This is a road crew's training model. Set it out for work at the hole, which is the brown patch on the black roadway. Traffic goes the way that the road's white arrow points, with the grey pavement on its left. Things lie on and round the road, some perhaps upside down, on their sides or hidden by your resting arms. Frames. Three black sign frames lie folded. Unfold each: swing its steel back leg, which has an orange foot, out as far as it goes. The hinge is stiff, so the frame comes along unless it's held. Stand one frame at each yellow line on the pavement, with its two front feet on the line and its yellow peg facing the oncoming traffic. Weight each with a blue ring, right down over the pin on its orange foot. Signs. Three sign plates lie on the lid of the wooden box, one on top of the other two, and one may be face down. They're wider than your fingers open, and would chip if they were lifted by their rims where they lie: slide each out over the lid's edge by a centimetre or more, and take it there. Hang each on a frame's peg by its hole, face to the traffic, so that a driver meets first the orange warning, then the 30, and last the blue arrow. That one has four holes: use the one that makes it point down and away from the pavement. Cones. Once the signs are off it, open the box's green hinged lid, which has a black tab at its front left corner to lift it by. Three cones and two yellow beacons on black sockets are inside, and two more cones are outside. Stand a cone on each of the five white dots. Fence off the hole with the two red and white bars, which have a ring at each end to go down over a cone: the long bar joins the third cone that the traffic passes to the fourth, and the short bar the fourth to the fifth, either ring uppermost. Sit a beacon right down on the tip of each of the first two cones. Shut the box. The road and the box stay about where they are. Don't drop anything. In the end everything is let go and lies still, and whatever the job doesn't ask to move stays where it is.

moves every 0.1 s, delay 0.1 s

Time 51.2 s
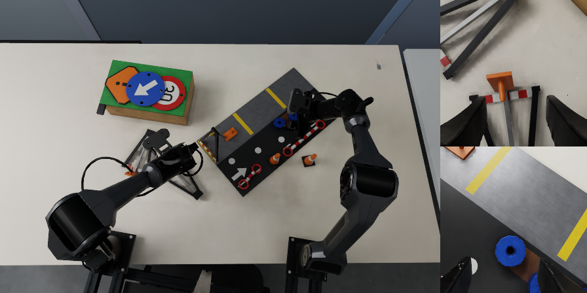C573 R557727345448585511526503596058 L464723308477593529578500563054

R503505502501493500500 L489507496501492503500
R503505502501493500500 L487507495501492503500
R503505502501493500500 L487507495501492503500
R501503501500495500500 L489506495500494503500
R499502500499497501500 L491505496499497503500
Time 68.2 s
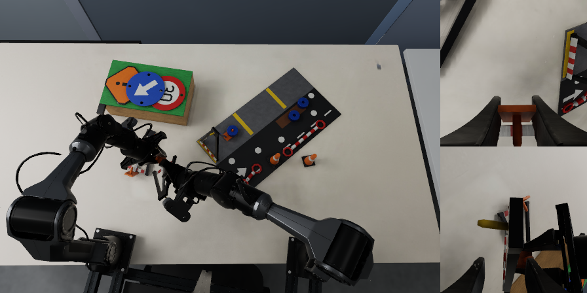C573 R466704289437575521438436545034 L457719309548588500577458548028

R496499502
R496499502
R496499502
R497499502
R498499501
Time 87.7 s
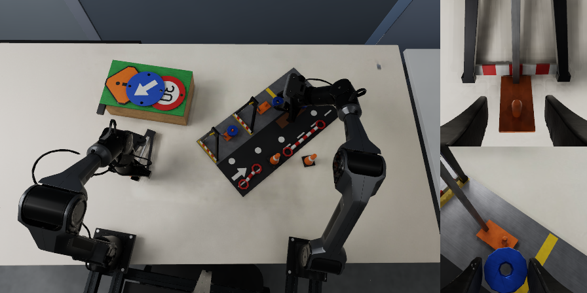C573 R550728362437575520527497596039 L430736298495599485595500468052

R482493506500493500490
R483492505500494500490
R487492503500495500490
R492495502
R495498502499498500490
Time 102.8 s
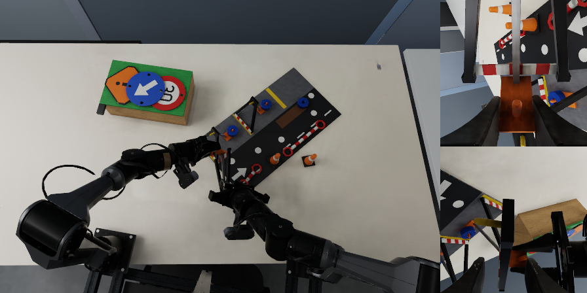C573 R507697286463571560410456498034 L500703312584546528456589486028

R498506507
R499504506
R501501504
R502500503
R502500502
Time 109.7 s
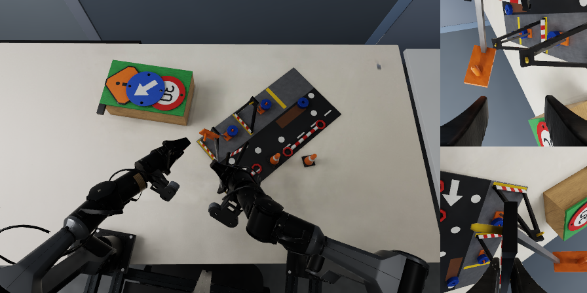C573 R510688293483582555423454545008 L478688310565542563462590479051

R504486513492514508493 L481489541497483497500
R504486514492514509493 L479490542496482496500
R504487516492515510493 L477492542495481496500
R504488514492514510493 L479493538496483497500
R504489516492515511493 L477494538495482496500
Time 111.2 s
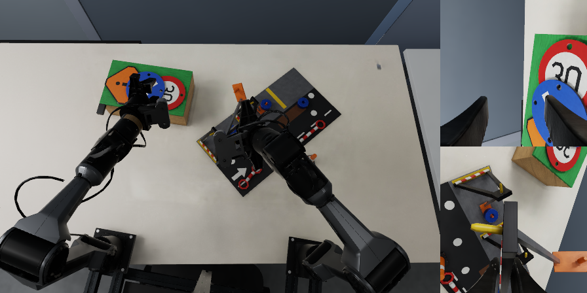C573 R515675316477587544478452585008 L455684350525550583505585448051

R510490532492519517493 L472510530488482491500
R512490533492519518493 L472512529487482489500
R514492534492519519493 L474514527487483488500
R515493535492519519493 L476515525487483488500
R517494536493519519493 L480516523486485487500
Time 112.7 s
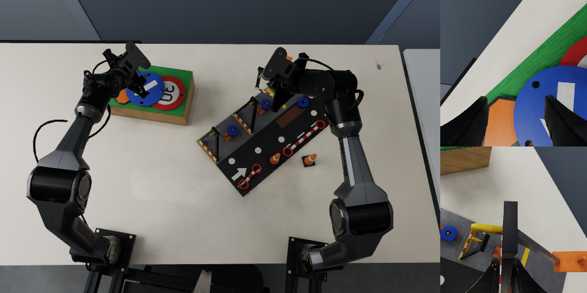C573 R537678352460581543552481584008 L438699374516575564567540437051

R521501528498512515493 L501508511492497487500
R523505528498512515493 L502507510492497487500
R524508527498512515493 L503506510493498486500
R525510527498512515493 L504505511493499486500
R524515526498510514493 L504504511494500486500
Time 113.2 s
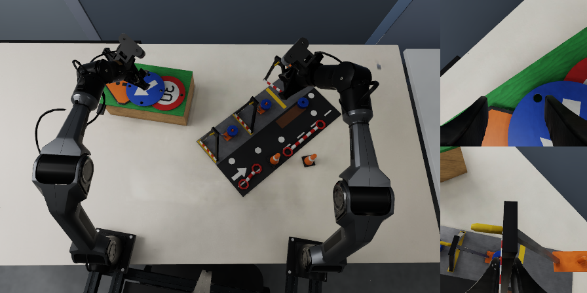C573 R547684362454577544566496575008 L438703379527577558576520439051

R523518524498509514493 L504504511494500487500
R522520522498509514493 L504504510495501487500
R514511516500506510493 L504502506496501491500
R511515512499505509493 L502505505496501495500
R509522510498504509493 L501507507496501498500
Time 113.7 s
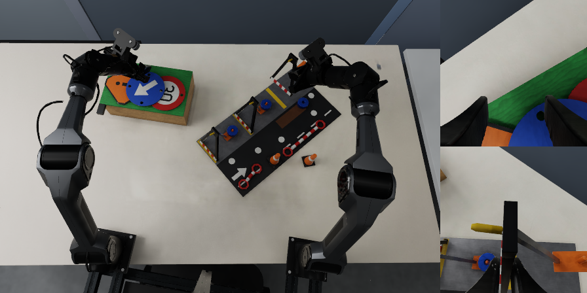C573 R556695370449573546574510567008 L439706384538576553579503439051

R509531510497504510493 L500510508495501499500
R508523507498504508493 L499508505496501500500
R506522505499503507493 L498504501497501501500
R503520503500502506493 L498500499
R502520503500502505493 L498498499
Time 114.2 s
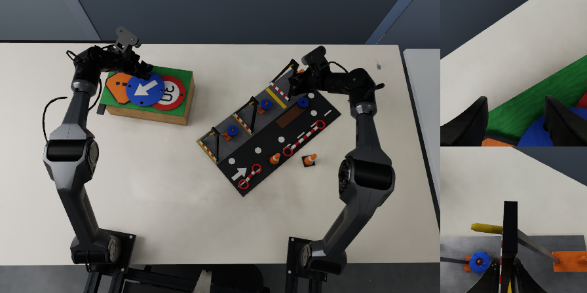C573 R559707372445571544575519563008 L440709387539577550579500439051

R501519503500502504493 L499498498
R501511503500502504493 L499499498
R502507502501502504493
R502505502501502503493
R502505502501502503493
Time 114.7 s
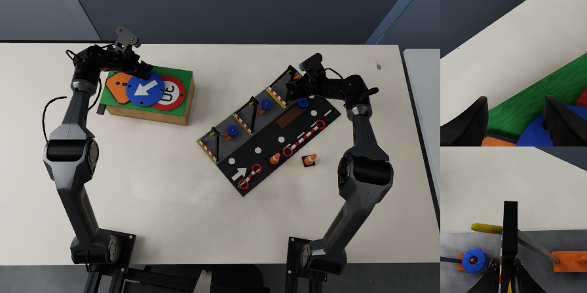C573 R559716372444570543575521563008 L440709386539578550579500438051

R501505502501502503493
R501504501501502503493
R501504501501502503493
R501504502501502503493
R501501502501501503493
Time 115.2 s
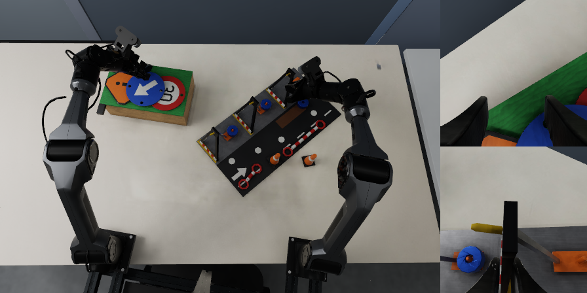C573 R559720372444570544575521563008 L439709386539578550579500438051

R501498502501501503493
R501497501500501503493
R502497501500502503493
R502497501500502503493
R501497501
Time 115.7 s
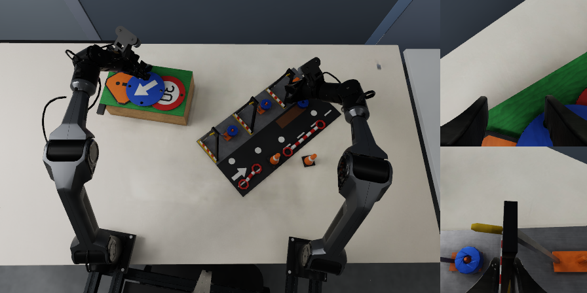C573 R559720373443569544575521563008 L439709386539578550579500438051

R500498500
R499498499
hold
hold
hold
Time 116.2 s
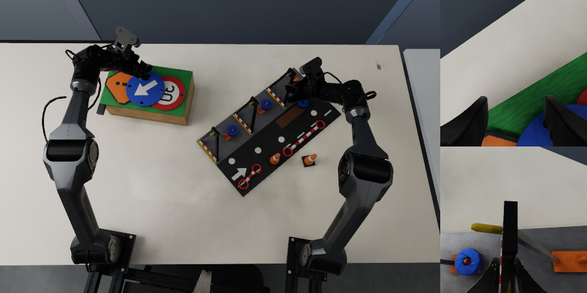C573 R559720373443568545575523562008 L439709386539578550579500438051

hold
R500499500500500500540 L500500500500500500460
R500499500500500500540 L500500500500500500460
R500499500500500500540 L500500500500500500464
R501500500500500500520 L500500500500500500482
R500501500500500500506
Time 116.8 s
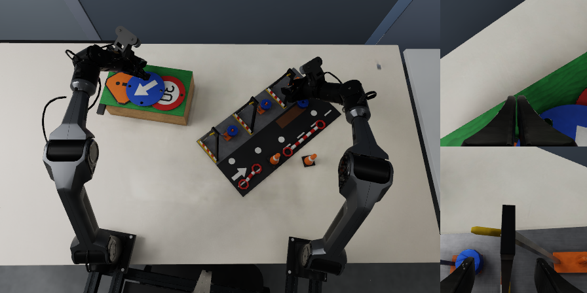C573 R559719373442568545575523562052 L439709386539578550579500438002

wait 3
L499508500
L498516500
L498515500
L499511500
R509492493500499499500 L502505494499503500500
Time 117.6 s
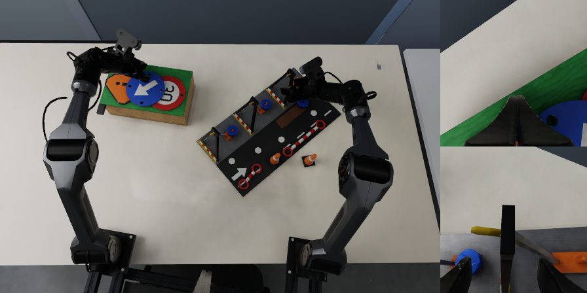C573 R559719373442568545575523562058 L439712386538578549579500438000

R518484486500498499500 L504501489499507501500
R527489484502494497500 L505500484498510502500
R531500484503490496500 L507499480497512503500
R532517486505485494500 L507497478496513503500
R530525489507483494500 L507498478496513503500
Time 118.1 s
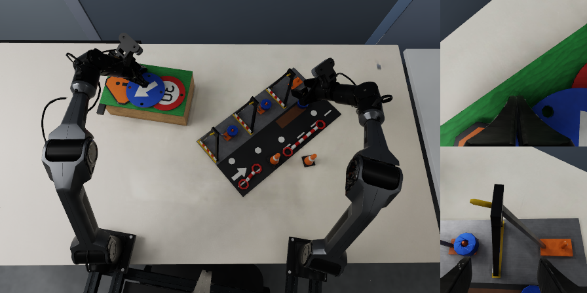C573 R568716369442568544572519567058 L439714382541581543572501431000

R521522493506486495500 L505499482497510502500
R517519495506487497500 L504499484497509502500
R515515496506489497500 L504500485497508502500
R513514496506489498500 L504500485497507502500
R512513497505491498500 L504500486497507502500
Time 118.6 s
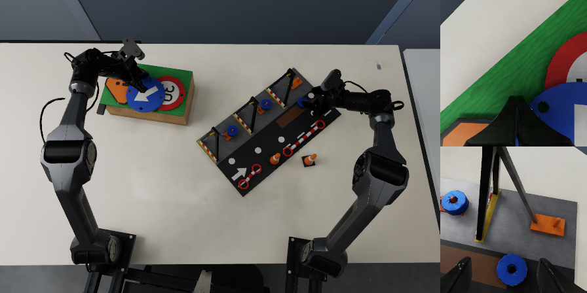C573 R577724366439568539561509579058 L441713378543582537564501423000

R507507498503494499500 L503500489498505502500
R505505498502495500500 L504500489498505502500
R505505498502495500500 L504500489498505502500
R505506498502495500500 L504500488498506501500
R506506498502496500500 L504500488498506501500
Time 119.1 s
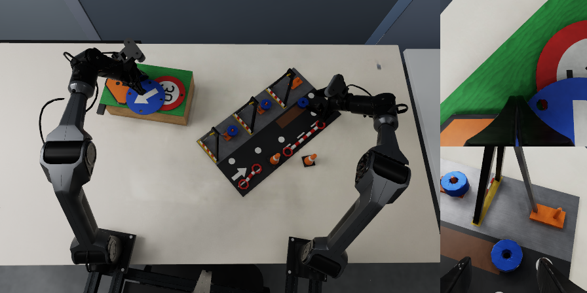C573 R581728365437568537554504584058 L441713375543584533560501420000

R505506498502496500500 L504501487498506501500
R505506498502496500500 L505501487497505501500
R504505499502496500500 L505501489497505501500
R502503500 L504501491498503501500
L503500493498503501500
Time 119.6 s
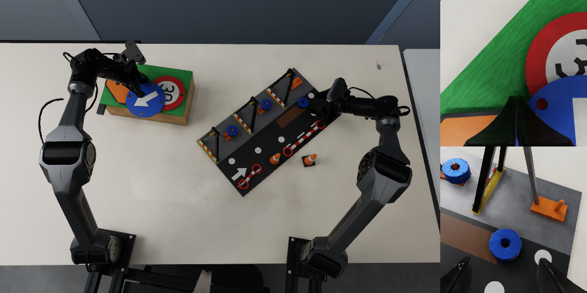C573 R583731364436568537550500587058 L441713373544585530556500417000

L503499494
L503499494
L503499495
L503499497
L503499497
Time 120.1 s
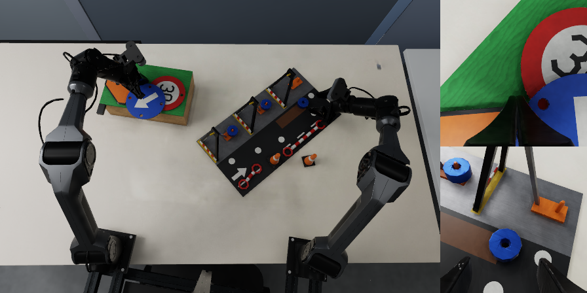C573 R583731364435567536549500587058 L441713372544586528554499416000

L503499498
L502499499
hold
hold
hold
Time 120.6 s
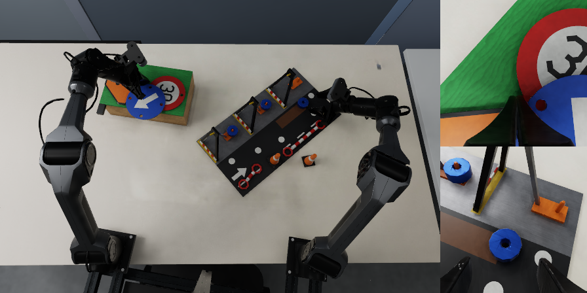C573 R583731364435567536548500587058 L442713371544586527553499416000

L499491503502496497500
L499482507504492495500
L511478514507490491500
L522477521509489488500
L519485519508491490500
R495505503 L522493518506494491500
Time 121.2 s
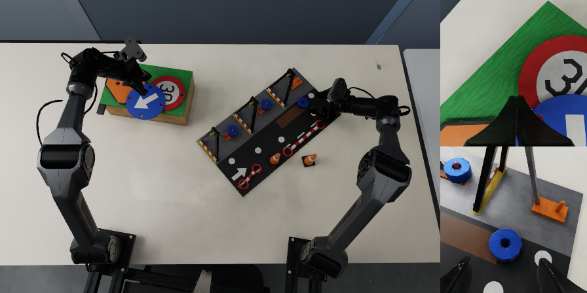C573 R583731364435567536548500587058 L446708374548581535559500419000

R490509505 L521499518505495492500
R488512506 L521501518505495493500
R487512507 L519505517504495494500
R487512507 L512508515503496496500
R489511506 L506510513501497497500
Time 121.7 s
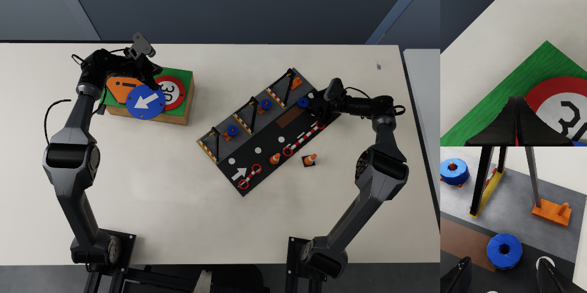C573 R581734365435567536549501587058 L454706378552574542562501421000

R490511505 L502511511500497499500
R491510505 L501508511500497499500
R492509505 L501505512500497499500
R492508505 L500504513
R492508505 L499505511
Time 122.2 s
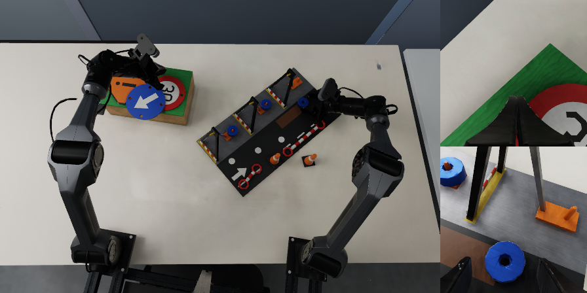C573 R578737367434567536549502587058 L456709380553574542563499422000

R494505504 L499505508
R496503503 L499504507
R497502502 L499502506
R498502502 L499501506
R498502502 L499501506
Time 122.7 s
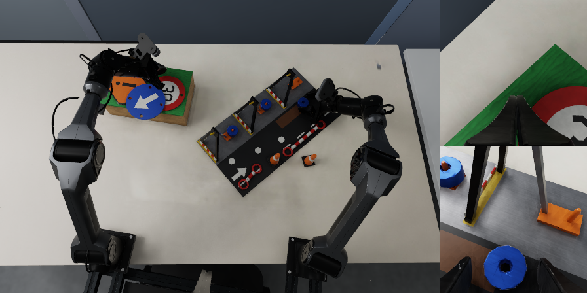C573 R577738367435567536549501587058 L456710381553574542563499422000

R498502501 L499501506
R498501500 L499501505
L499501503
L499500503
L500500502
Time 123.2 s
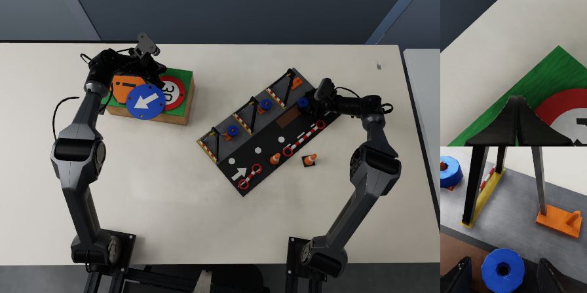C573 R576738368435567536549500587058 L456711382552574542564499423000

hold
hold
hold
hold
hold
R500499500500500500460
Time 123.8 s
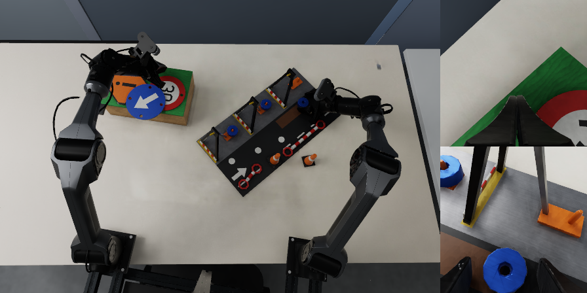C573 R576739368435567536549500587058 L456711383552574543564499423000

R500499500500500500460
R500500500500500500460
R500499500500500500462
R500500500500500500462
R500500500500500500462
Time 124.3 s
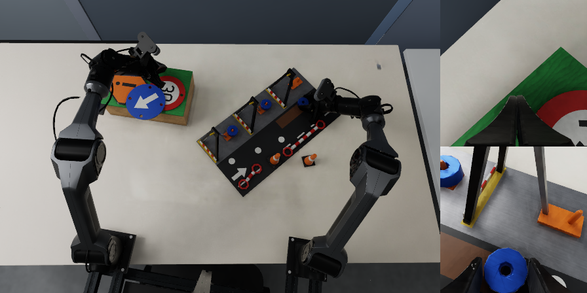C573 R576739368435567536549500587038 L456711383552574543564499423000

R500485503
R500470505500501500490
R501461519501504500490
R502455533502505501490
R500459541503506501490
R497469539502506501490
R496481532501505500490
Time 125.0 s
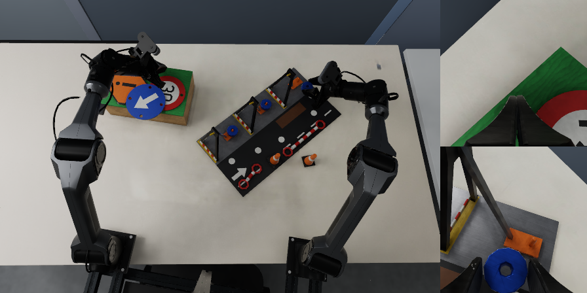C573 R577727377438567541553498585039 L456711383552574543564499423000

R493493526500503500490
R493499521
R493501517500501501490
R494501513
R497501509
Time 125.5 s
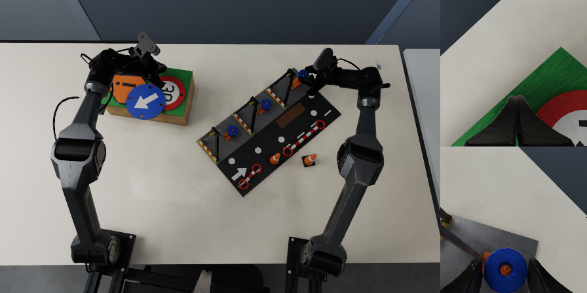C573 R574726389439566544557498582039 L456711383552574543564499423000

R498501505500501500490
R499502504
R500503504499501500490
R499504503
R500503503498501500490
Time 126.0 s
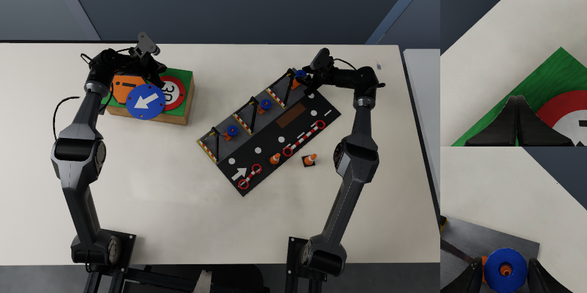C573 R573728390439566543557499582039 L456711383552574543564499423000

R500500502
R500496502
R500494502
R500493503
R501493502
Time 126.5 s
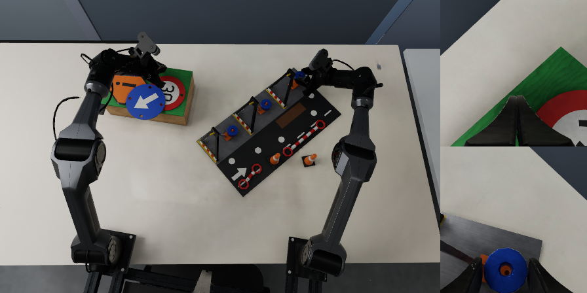C573 R573731390439567542558501582039 L456711383552574543564499423000

R501493502
R500495501
R500496501
R500497501
R500497501
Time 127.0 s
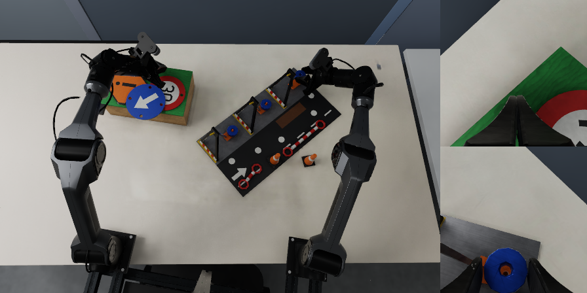C573 R573730391439567542558501582039 L456711383552574543564499423000

R500498501
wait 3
R502504500
R503507499501500500490
R504509499
R504511499
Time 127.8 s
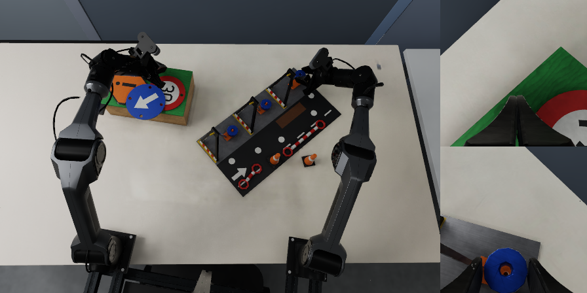C573 R573731390439568542557501582039 L456711383552574543564499423000

R504508502
R504509502
R503511502
R503510501
R503508501
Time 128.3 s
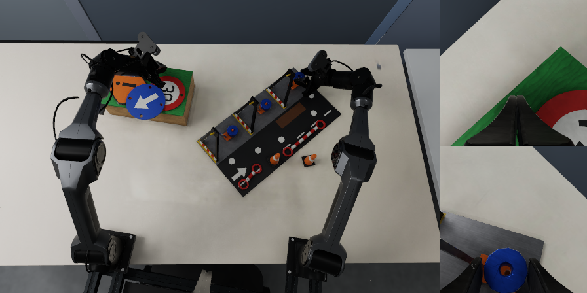C573 R573732390439567542556500583039 L456711383552574543564499423000

R503507500
R503506500
R503506500
R503505500
R503504500
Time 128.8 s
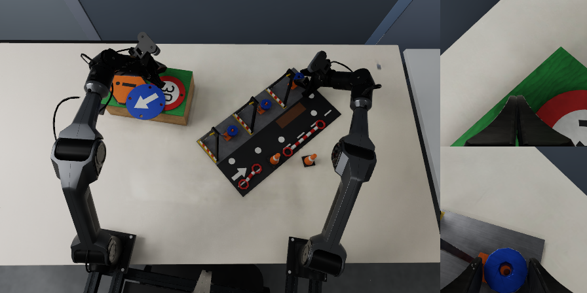C573 R573733390439567542557500582039 L456711383552574543564499423000

R503503501
R502502501
hold
R501498501
R501498501
